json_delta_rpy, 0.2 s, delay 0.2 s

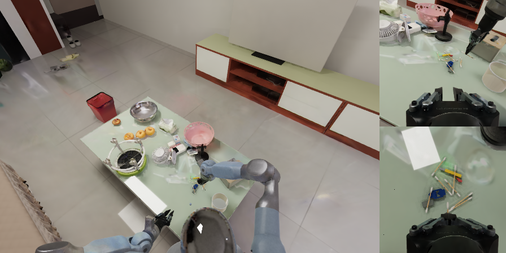R 563 -59 92, 16 9 -98, 46 -89 0, 1. L 361 144 174, 70 -42 -58, -38 -90 19, 22. Camera -103 45 1387, 69 -3 -73, -5 -100 -1

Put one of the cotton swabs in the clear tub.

{"right": {"position": {"x": -36.0, "y": -34.9, "z": -2.9}, "rotation": {"roll": -0.6, "pitch": 0.8, "yaw": 0.1}, "grip": 0.00}, "left": {"grip": 0.22}}
